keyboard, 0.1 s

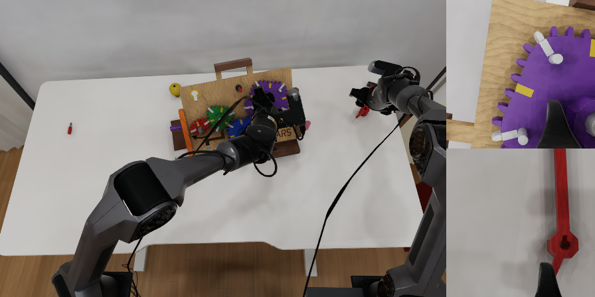R 388 790 491, 16 91 38, 91 1 -41, 42. L 79 685 436, 17 58 80, 27 75 -60, 43. Camera 873, -5 91 41, 100 6 0

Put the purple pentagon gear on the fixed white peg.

R> x1 L> a1
